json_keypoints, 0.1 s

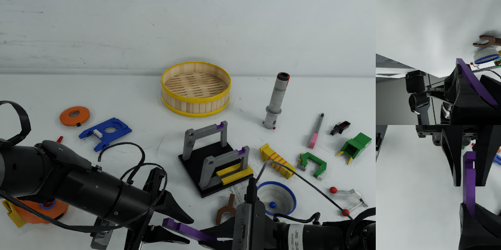R 216 -21 78, 28 81 -51, 96 -20 21, 12. L 220 22 102, -5 -79 -61, 96 -21 19, 27. Camera 14 19 515, 74 -1 -67, 0 -100 1
{"right": {"points": [182.1, -118.7, 138.9, 200.9, -17.6, 74.9, 231.4, -24.1, 81.6]}, "left": {"points": [225.7, 117.1, 174.9, 242.8, 17.4, 106.2, 197.5, 27.1, 97.0]}}

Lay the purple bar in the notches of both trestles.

{"right": {"points": [182.1, -118.7, 138.8, 201.7, -17.9, 75.0, 230.6, -24.1, 81.3]}, "left": {"points": [227.1, 117.3, 173.7, 246.1, 18.1, 104.7, 200.3, 27.8, 94.8]}}
